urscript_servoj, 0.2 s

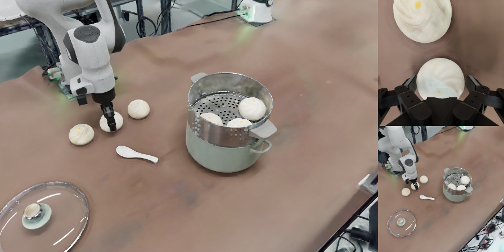R joints -3 6 -1 -172 -1 179 56, 303 -24 23, 1 0 -100, -97 25 -1, 84. Camera 1017 -219 718, -55 42 -72, 59 80 1
servoj([-0.0599, 0.1119, -0.0235, -2.9964, -0.0233, 3.1194, 0.9793])
rq_move(4)

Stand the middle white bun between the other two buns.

servoj([-0.0561, -0.1085, -0.0296, -3.0159, -0.0293, 2.9163, 0.9919])
rq_move(1)
